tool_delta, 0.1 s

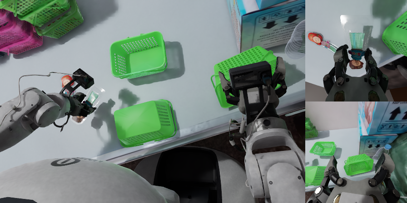R 43 581 201, -12 27 96, 99 -1 13, 120. L -504 798 181, 2 98 21, 79 11 -60, 47. Camera 878, -29 93 21, 95 30 0

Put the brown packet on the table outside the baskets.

L491504523499500498493
